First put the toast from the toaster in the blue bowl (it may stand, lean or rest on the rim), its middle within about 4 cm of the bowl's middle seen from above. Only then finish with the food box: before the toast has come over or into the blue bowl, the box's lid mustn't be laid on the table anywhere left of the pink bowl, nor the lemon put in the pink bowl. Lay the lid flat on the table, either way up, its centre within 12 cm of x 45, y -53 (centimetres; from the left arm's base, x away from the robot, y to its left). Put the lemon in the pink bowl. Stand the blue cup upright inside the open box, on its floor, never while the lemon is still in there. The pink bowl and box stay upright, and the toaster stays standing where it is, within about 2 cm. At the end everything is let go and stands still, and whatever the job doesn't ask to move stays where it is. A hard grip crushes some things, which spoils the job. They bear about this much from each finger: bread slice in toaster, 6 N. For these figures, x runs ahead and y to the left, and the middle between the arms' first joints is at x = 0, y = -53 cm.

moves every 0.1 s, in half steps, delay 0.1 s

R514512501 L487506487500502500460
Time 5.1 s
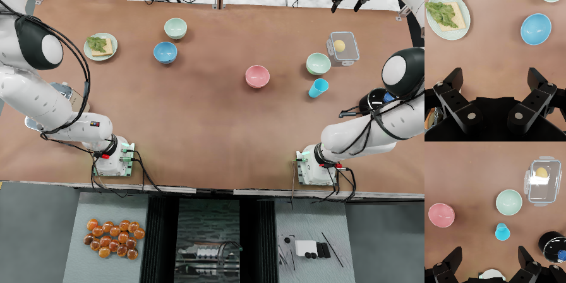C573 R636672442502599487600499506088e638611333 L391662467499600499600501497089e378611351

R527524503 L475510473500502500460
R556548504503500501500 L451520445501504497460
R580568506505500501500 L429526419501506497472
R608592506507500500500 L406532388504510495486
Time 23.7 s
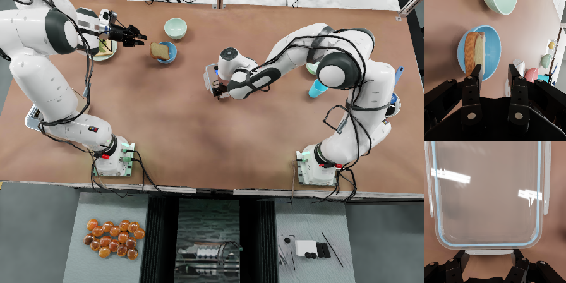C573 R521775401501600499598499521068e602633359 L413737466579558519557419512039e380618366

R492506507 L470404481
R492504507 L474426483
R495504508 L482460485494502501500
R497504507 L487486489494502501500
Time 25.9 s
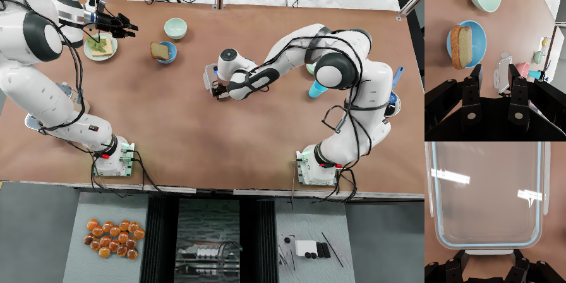C573 R520776402500600500598500521068e601634359 L409720464579559518557419513039e375613355

R500498500500500500515 L499504503
R500498500500500500509 L499504503
L501504502
hold
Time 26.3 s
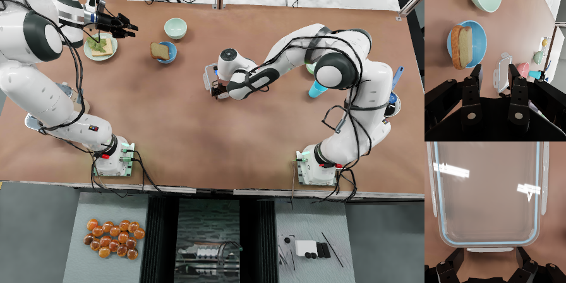C573 R520776403500600500598500521083e601634359 L408721464579559518557419513039e375613355

hold
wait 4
R502482499
R502464499
R502428499
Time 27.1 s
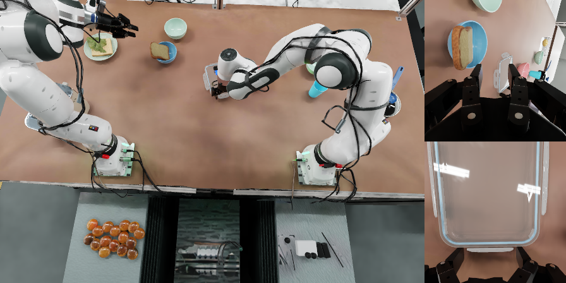C573 R520776403500600500598500521083e601634359 L409721464579559518557419513039e375613355

R504394495
R521356499
R538332501
R581344519496496500500
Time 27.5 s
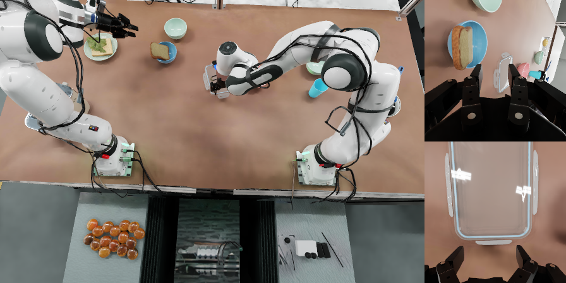C573 R519763404500600502598499520083e604629355 L409721464579559518557419513039e375613355

R617368533496492500500
R654420544496490500500
R672460547496488500500
R676488546494488501500
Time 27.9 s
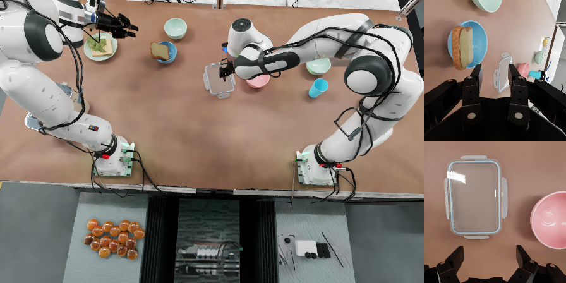C573 R533744413501600502598499522083e614620347 L409721464579559518557419513039e375613355

R675496547495488503500
R668496552498488504500
R664494554499488505500
R660492554499488505500
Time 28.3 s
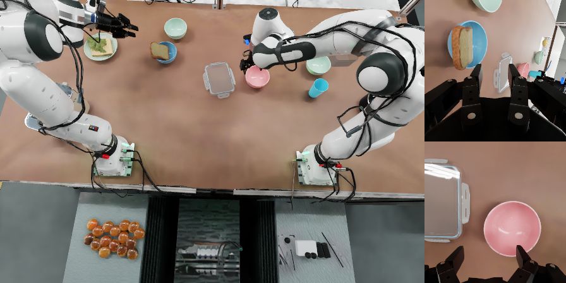C573 R559744423502600500596498526083e622616344 L409721464579559518557419513039e375613355

R657490553499488505500
R655490554499488505500
R654490555499488505500
R654490555499488505500
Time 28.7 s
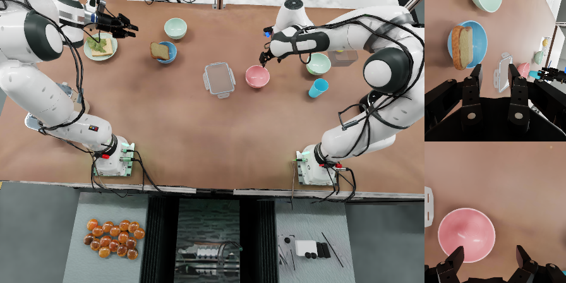C573 R584744434503600500595498531083e628615343 L409721464579559518557419513039e375613355

R652490556500488507500
R650490560500486507500
R645490565500486507500
R644492570500488507500
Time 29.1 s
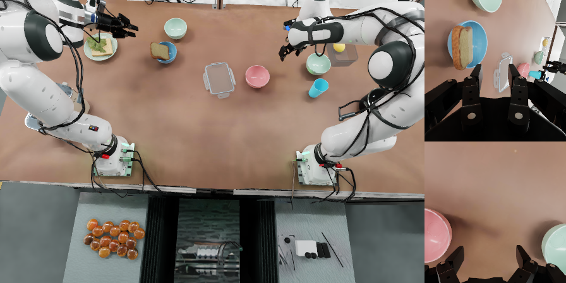C573 R609743444503600500593497536083e633615345 L409721464579559518557419513039e375613355

R642496574499488505500
R641504577497488507500
R642510579495486508500
R644512582495486508500
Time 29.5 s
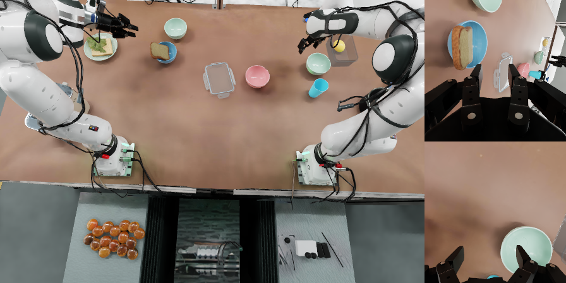C573 R633740454503600502592496540083e639616348 L409721464579559518557419513039e375613355

R645514584495488508500
R644514586495488508500
R643512587495488508500
R644512589496486509500
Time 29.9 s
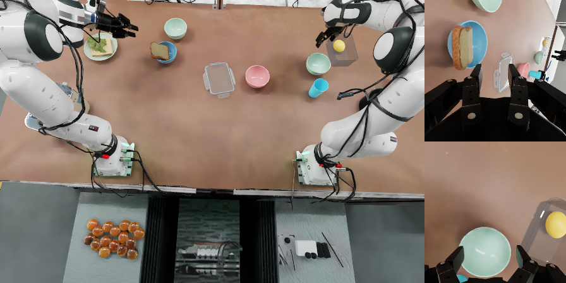C573 R657740464504600502590496544083e645621356 L409721464579559518557419513039e375613355

R645512591496486509500
R642514590496486509500
R640514591496488509500
R615530580497488511500
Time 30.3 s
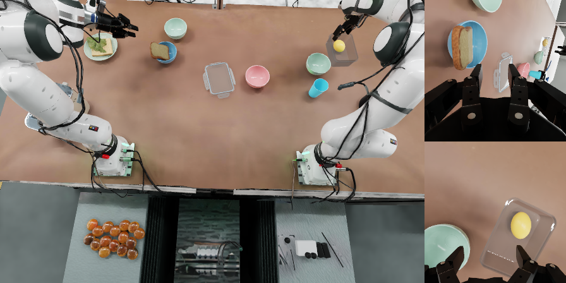C573 R681740475504600500588496548083e653629365 L409721464579559518557419513039e375613355

R594546572499490510500
R554556552499490510500
R523560535499492510500
R502544522499494510500
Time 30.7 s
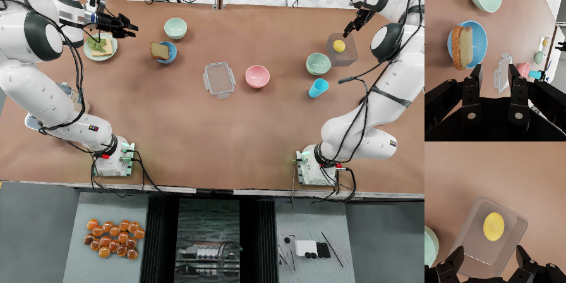C573 R696744483504600500586497550083e659639374 L409721464579559518557419513039e375613355

R495524515501494509500
R493510511501494509500
R492504510501494509500
R491504508501494509500
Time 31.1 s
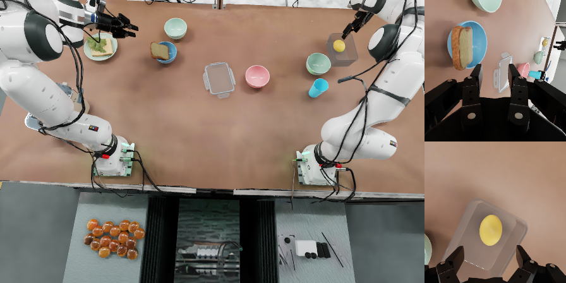C573 R697748484504600499586497551083e660642376 L409721464579559518557419513039e375613355

R491508505501496509500
R493508504500496507500
R498508504
R501506502
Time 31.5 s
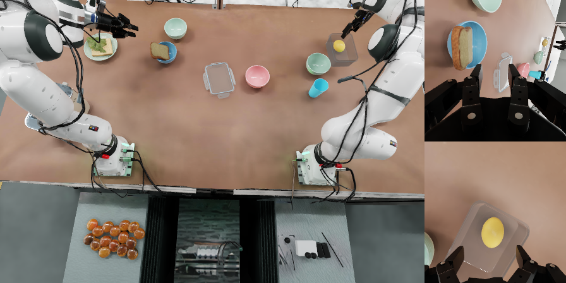C573 R696748485501600500585499552083e660643376 L409721464579559518557419513039e375613355

R503502501
hold
hold
hold
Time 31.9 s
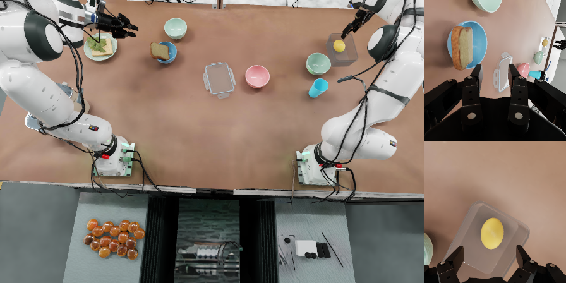C573 R696749485500600499585500553083e661644377 L409721464579559518557419513039e375613355

hold
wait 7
R501512497500500500488
R501526497500498500488
R501548497500498500489
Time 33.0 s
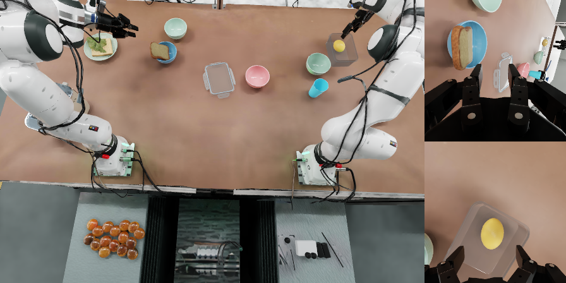C573 R696749485500600499585500553077e661644377 L409721464579559518557419513039e375613355

R500566500
R502586503
R503596505
R503588505
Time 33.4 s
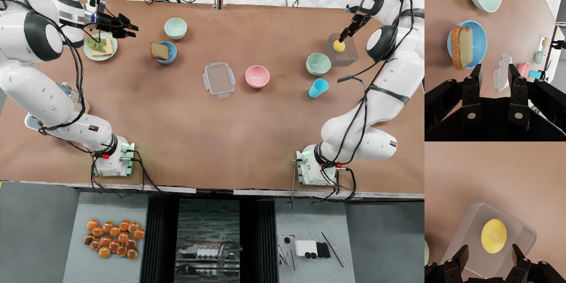C573 R696756484499600498585502553071e662646378 L409721464579559518557419513039e375613355

R504574507
R506556506
R506544506
R506528506
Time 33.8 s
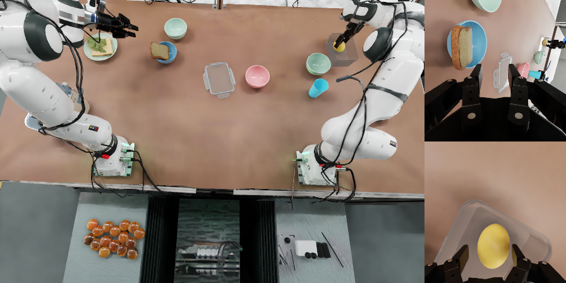C573 R695767484499600498585502553071e662651381 L409721464579559518557419513039e375613355

R507518508
R505512509
R505508509
R505508509
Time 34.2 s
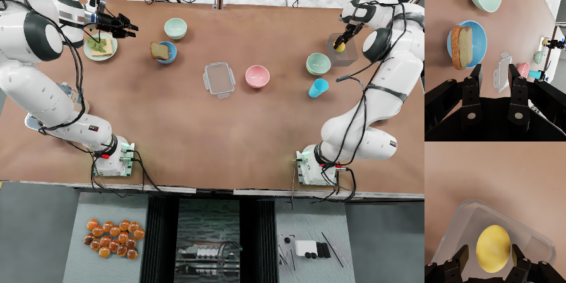C573 R695769484499600498585502553071e663652381 L409721464579559518557419513039e375613355

R505508509
R506508506
R504508502
R503506501
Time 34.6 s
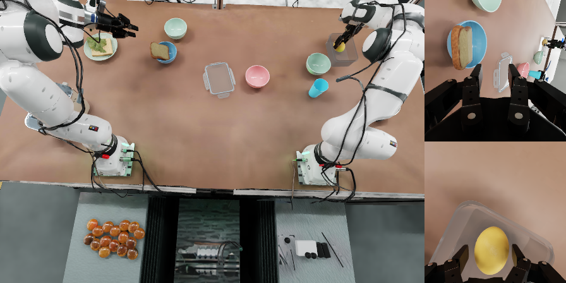C573 R696769485499600500585501553071e663652382 L409721464579559518557419513039e375613355

hold
hold
hold
hold
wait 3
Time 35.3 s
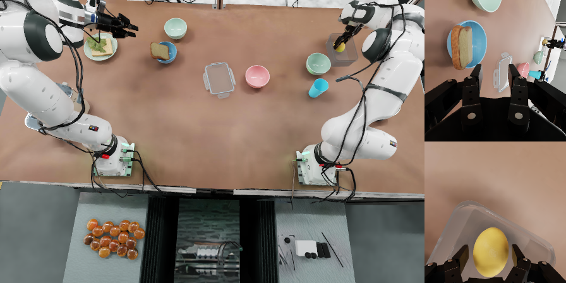C573 R696770485500600500584500554071e663653382 L409721464579559518557419513039e375613355

hold
hold
R500498500500500500460
R500498500500500500460
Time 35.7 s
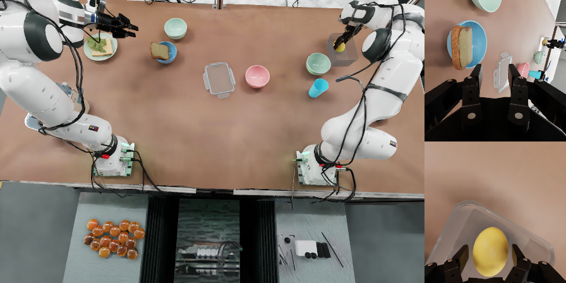C573 R696770485500600500584500554070e663653382 L409721464579559518557419513039e375613355

R500498500500500500460
R500498500500500500460
R500498500500500500460
R500498500500500500460
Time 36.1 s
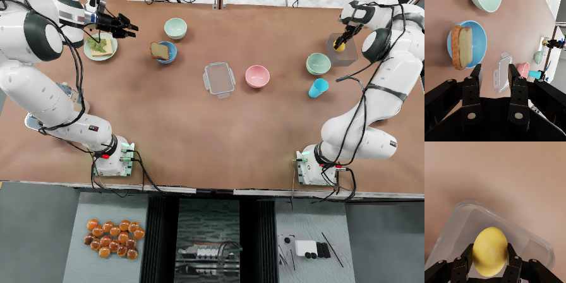C573 R696770485500600500584500554054e663652382 L409721464579559518557419513039e375613355

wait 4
R499482498
R499464498
R499432498
R497404495
R497388490
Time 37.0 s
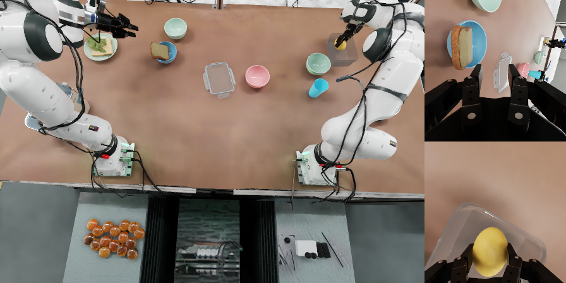C573 R697766486501600501584499554054e663651381 L409721464579559518557419513039e375613355

R495382487
R495404487
R493428488
R493460488
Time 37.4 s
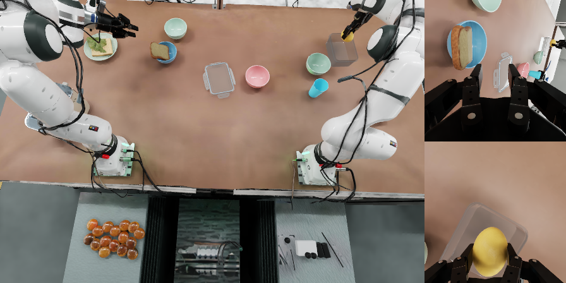C573 R697749486501600501584499554054e661645377 L409721464579559518557419513039e375613355

R492484491
R492498491
R493500492
R493500492
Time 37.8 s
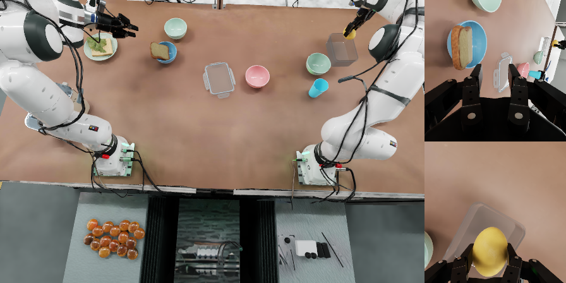C573 R697746486501600501584499554054e661643376 L409721464579559518557419513039e375613355

R493500492
R494500494
R497500495
hold
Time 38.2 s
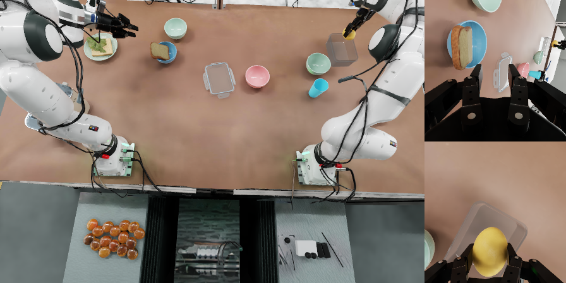C573 R696746485500600500584500554054e661643376 L409721464579559518557419513039e375613355

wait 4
R482496492
R466492485
R433488470
R409482456
